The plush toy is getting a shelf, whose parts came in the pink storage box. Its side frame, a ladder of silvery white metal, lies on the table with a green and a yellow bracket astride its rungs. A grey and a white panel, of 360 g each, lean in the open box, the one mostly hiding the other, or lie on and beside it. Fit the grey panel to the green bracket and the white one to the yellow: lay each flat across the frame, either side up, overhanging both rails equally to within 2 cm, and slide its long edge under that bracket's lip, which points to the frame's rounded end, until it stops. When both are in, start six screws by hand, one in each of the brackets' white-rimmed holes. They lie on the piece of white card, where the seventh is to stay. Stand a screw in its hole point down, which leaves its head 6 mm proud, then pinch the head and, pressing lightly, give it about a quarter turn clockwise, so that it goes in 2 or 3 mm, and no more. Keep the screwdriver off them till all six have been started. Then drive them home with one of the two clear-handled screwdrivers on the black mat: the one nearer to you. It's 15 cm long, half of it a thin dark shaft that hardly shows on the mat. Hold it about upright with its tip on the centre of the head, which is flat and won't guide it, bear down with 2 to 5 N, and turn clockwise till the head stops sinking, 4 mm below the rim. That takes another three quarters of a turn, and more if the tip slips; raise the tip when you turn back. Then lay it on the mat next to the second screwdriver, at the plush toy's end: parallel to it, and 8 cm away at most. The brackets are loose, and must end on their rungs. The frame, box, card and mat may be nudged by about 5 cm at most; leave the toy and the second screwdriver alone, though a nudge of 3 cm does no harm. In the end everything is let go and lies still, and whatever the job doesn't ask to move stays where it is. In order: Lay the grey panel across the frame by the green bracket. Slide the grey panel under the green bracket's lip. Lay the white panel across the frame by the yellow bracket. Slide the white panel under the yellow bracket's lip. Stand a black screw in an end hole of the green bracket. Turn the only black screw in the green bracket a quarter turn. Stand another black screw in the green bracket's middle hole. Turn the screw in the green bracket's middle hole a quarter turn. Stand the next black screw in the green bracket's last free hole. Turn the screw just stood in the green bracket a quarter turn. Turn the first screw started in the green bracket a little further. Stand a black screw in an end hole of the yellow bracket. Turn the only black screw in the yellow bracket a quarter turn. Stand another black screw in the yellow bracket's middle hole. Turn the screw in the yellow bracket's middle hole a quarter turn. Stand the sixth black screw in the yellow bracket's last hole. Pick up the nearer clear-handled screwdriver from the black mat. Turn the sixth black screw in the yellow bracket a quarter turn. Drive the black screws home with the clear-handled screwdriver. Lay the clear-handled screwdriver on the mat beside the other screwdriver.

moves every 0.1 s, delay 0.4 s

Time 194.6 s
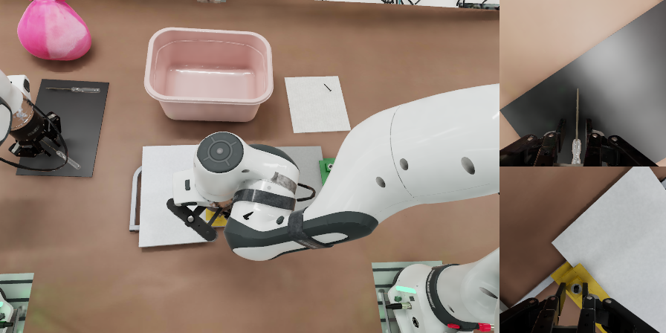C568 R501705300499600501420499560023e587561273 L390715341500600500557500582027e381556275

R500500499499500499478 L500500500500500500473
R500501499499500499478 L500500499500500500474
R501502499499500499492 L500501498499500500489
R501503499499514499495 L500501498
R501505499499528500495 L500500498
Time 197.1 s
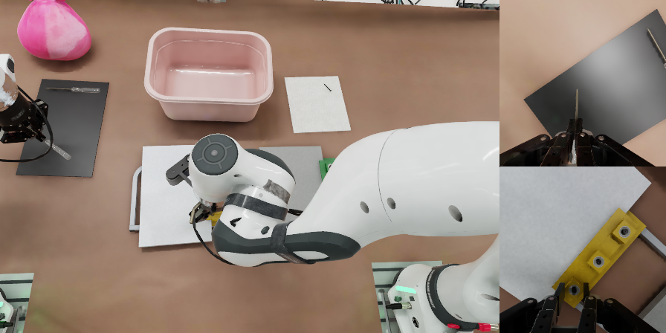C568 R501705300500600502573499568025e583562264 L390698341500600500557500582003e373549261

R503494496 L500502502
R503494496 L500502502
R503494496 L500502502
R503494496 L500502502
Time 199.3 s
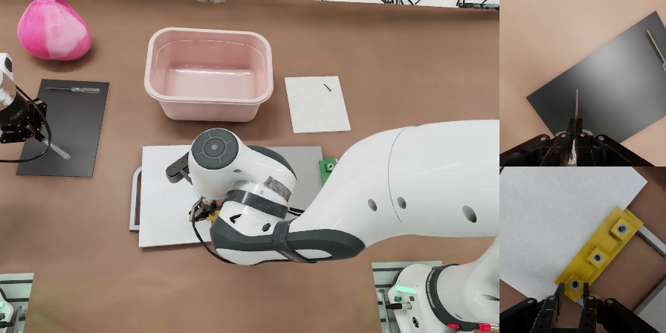C568 R501703300501600500574500567025e584561264 L390697341500600500557500582003e372549260

R496470504500504505500 L520476499500496495497
R492448510499512510500 L544470497500491489497
R489432516497518515500 L566466493499487483497
R488422523495526519507 L582467487498484477497
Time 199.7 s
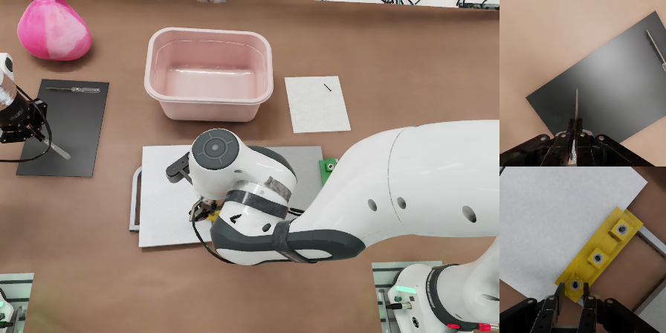C568 R501703300500600500574500567025e585560264 L390697341500600500557500582003e372549260

R489419528494530521507 L588470482497481475497
R492421530491532524509 L588472478496480473497
R494424529488532527500 L585472478495480472497
R499433524488528527500 L582469477494480470497
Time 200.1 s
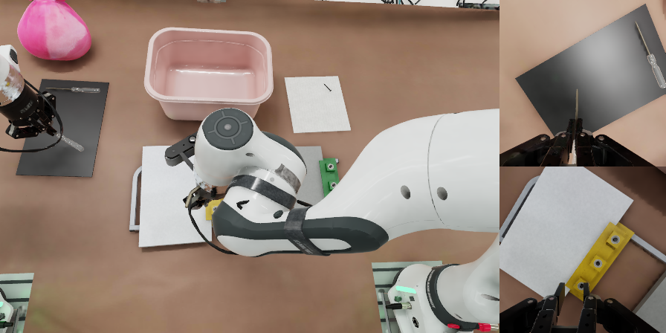C568 R496689303488599499580510559025e592556263 L402692343509600501548495587003e372548258

R504441520489522527500 L579467477494481469497
R508450513491515523500 L574463475494483470497
R511455508492511520500 L571460473494485470497
R508466503494507515500 L568456470494488472497
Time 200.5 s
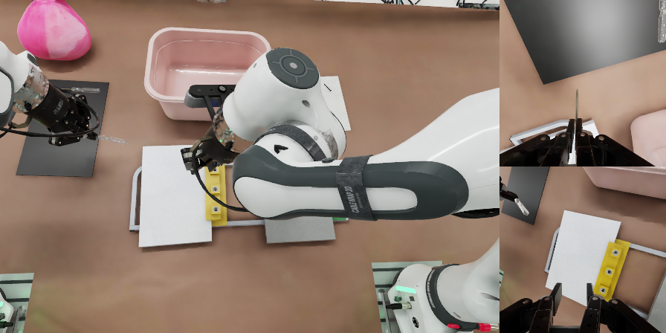C568 R492665313461592497588538529034e607549262 L429686337534594500525491596003e374548255

R504475500496505511500 L565454468494490473497
R501485499498503506500 L557455468497494481497
R498493499 L549457469499497487497
R497496499 L540466474501498492497
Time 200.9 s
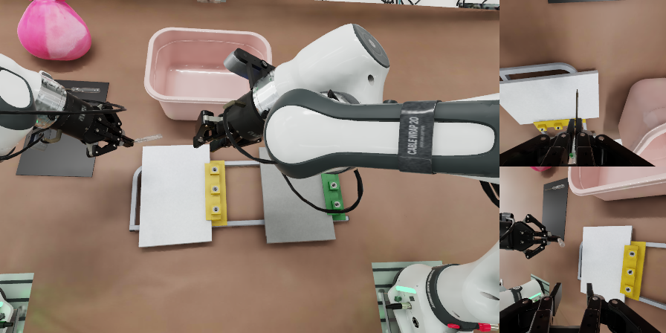C568 R494648318437577496577563507034e619546259 L455678329562579502501497600003e376548252

R496497499 L532474480501497495497
R495497499 L519483488501497497497
R495496499 L508488494501497498497
R495496499 L501491499501497498497
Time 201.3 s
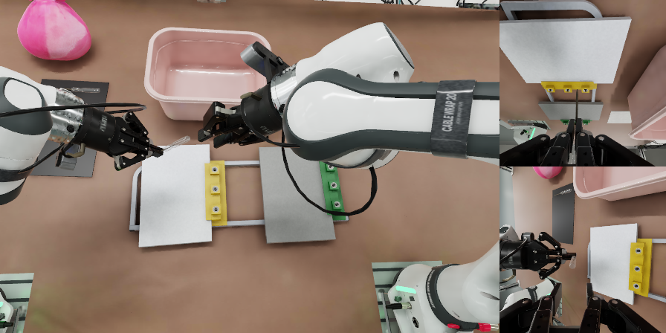C568 R496645318433574496574567503034e623545258 L471669321572570501498501600003e376547250

R495496499 L498492500501497498497
R496497500 L498492500501497498497
R497497501 L498492500501497498497
R497498502 L499492499501497498497
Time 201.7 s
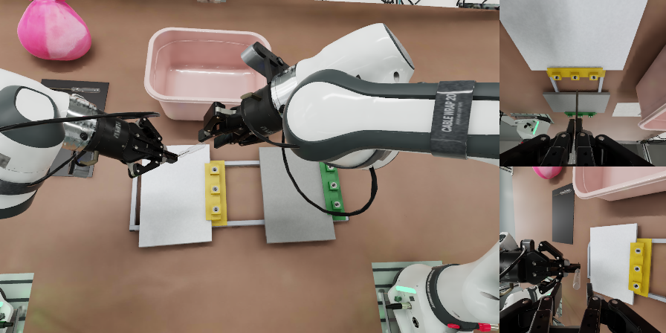C568 R496645318433574497574567503034e623545258 L478666317573568501498501600003e376547248

R498498502 L499493498
R499499502 L498495497
R499501501 L497498497
L496501498
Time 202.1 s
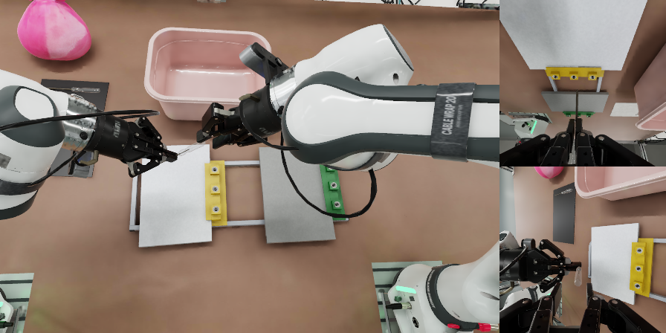C568 R495645317433574497574567504034e623545258 L478665318573568502496501600003e375547248

L496502499
L497502499
hold
hold
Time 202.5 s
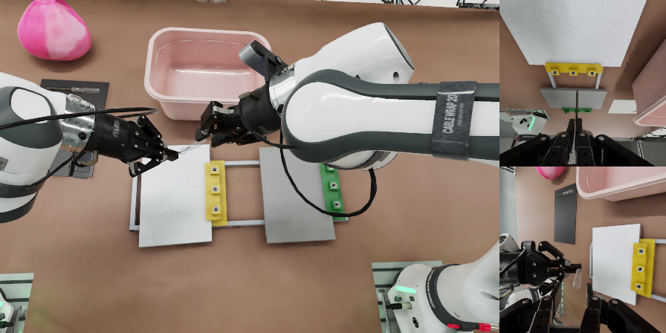C568 R494644317432574497573568504034e623545258 L478664317574567504495501600003e374547247

hold
hold
hold
hold
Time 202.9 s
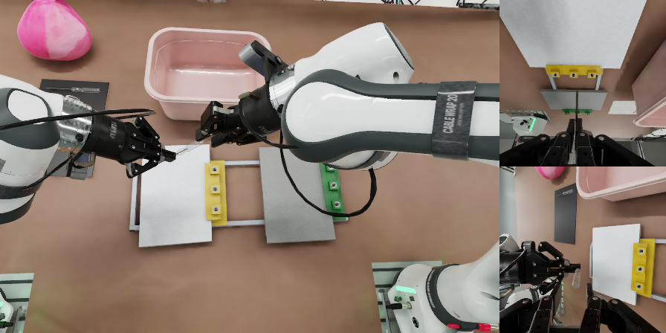C568 R494644317432574497573568504034e623545258 L477664317574567504495500600003e374547246

R493509499499499499500
R486516498
R479522499
R475526501
R474526503
R475525504
R478520504
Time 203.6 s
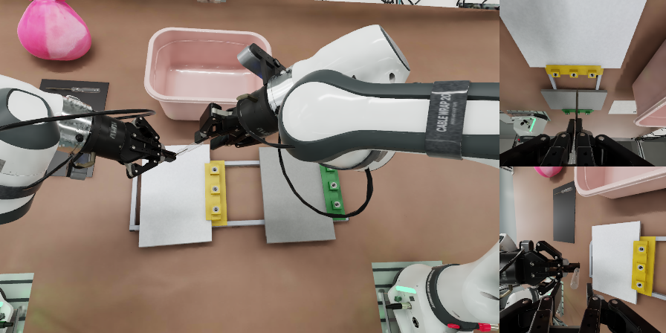C568 R493646317433574496574568502034e621546259 L477664317574567504495500600003e374547246

R481516504503500500500
R484511504503500500500
R487508504503500500500
R490505504503500500500
